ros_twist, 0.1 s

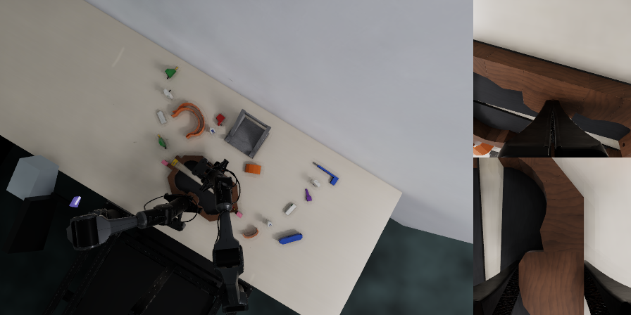R 380 41 23, 8 35 -93, 99 -16 2, 58. L 236 57 43, 29 -13 -95, -14 97 -17, 0. Camera 399 -84 1314, 7 5 -100, 50 -86 -1

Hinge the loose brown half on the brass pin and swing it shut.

right_twist: {linear: {x: -0.019, y: 0.008, z: 0.000}, angular: {x: 0.00, y: 0.00, z: 0.15}}
right_gripper: {position: 0.016}
left_twist: {linear: {x: 0.000, y: 0.000, z: 0.000}, angular: {x: 0.00, y: 0.00, z: 0.00}}
left_gripper: {position: 0.000}
